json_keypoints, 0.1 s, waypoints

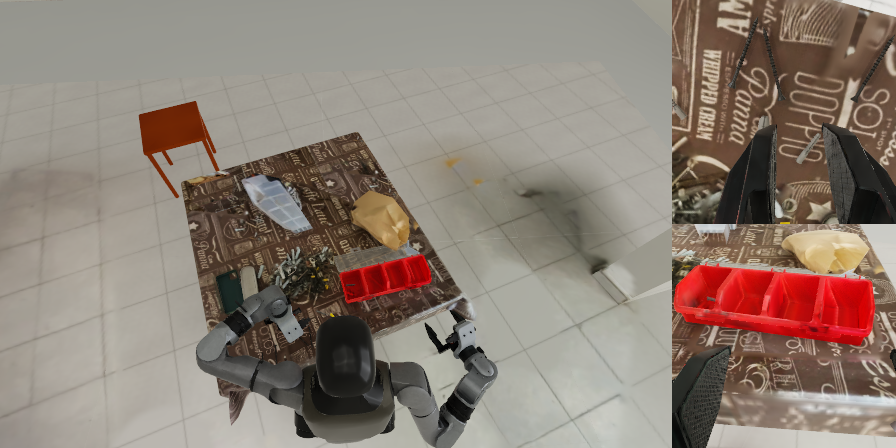R 166 -281 156, 89 37 -28, 37 -93 -4, 82. L 180 156 109, -17 -12 -98, -53 85 -1, 22. Camera -95 29 1126, 53 -3 -85, -6 -100 0
{"right": {"points": [60.2, -324.8, 190.4, 147.5, -233.2, 158.5, 185.5, -328.0, 154.0]}, "left": {"points": [201.0, 170.3, 226.4, 169.0, 174.1, 109.0, 191.1, 138.5, 109.3]}}

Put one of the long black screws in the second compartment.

{"right": {"points": [60.2, -324.7, 190.5, 147.5, -233.1, 158.6, 185.5, -327.9, 154.2]}, "left": {"points": [170.2, 218.3, 202.9, 129.7, 230.2, 88.5, 140.3, 188.4, 88.6]}}
